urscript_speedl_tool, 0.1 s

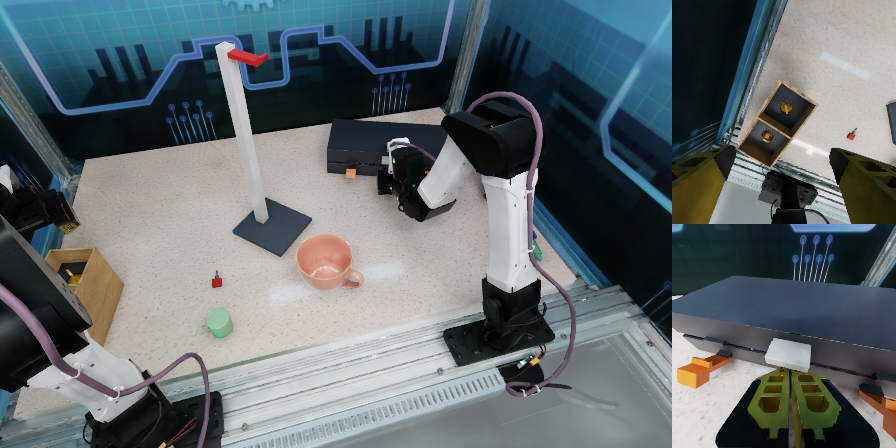R 139 648 758, -13 38 92, 99 -3 15, 0. L -476 465 374, -16 97 20, 80 0 60, 93. Camera 694, 0 75 66, 100 0 0

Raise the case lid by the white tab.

speedl(in_tool([0.119, 0.013, 0.003, 0.02, 0.06, 0.02]), a=5) # right
rq_move(255) # right
speedl(in_tool([0.000, 0.000, 0.000, 0.00, 0.00, 0.00]), a=5) # left
rq_move(0) # left
